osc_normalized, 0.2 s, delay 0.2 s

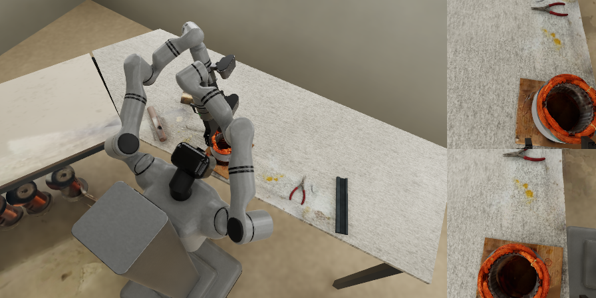R 264 69 204, 8 -13 -99, -99 -12 -7, 64. L 389 135 199, -3 -34 -94, -99 -12 7, 65. Camera -210 -299 1125, 42 29 -86, 57 -82 0

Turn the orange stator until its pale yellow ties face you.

done
